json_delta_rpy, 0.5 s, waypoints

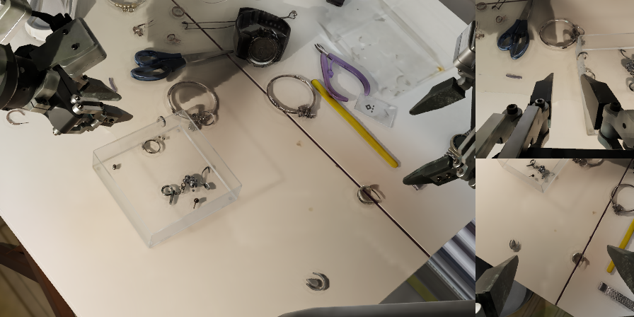R 359 -135 158, 16 44 -88, 94 -34 0, 88. L 474 147 59, 32 -68 -66, -91 -42 0, 28. Camera -2 199 699, 52 -23 -82, -12 -97 20

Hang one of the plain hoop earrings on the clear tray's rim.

{"right": {"position": {"x": 0.0, "y": -0.1, "z": 0.0}, "rotation": {"roll": 0.1, "pitch": 0.0, "yaw": 0.0}}, "left": {"position": {"x": 4.9, "y": 6.6, "z": 1.1}, "rotation": {"roll": 31.0, "pitch": -26.6, "yaw": -45.3}, "grip": 0.31}}
